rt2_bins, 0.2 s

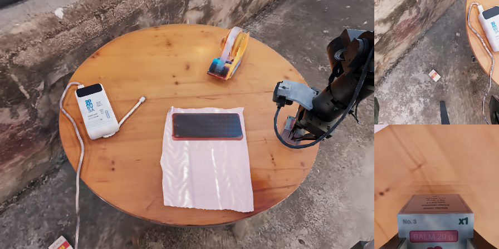R 317 -331 50, 11 22 -97, 86 -52 -2, 37. L 272 348 319, 47 -2 -88, -3 -100 0, 98. Camera 6 -31 529, 58 -9 -81, -10 -99 5

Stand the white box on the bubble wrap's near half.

0 119 149 128 129 129 98 255 128 128 128 128 128 128 0
